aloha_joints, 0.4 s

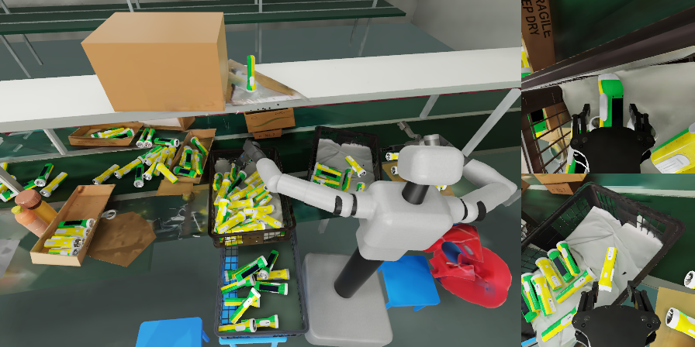R joints 74 57 -71 -99 100 48 -9, 536 -133 219, 52 53 -67, 56 -80 -21, 50. L joints -75 63 94 -42 -51 43 -18, 501 718 63, 33 45 -83, -6 -87 -49, 68. Camera -573 515 1195, 67 3 -74, 5 -100 1
[-1.306, 1.101, 1.637, -0.738, -0.883, 0.750, -0.307, 0.95, 1.291, 1.000, -1.242, -1.734, 1.740, 0.837, -0.156, 0.69]

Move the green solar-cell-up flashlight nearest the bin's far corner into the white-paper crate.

[-1.277, 1.080, 1.639, -0.693, -0.890, 0.715, -0.311, 0.96, 1.291, 1.000, -1.242, -1.734, 1.740, 0.837, -0.156, 0.70]
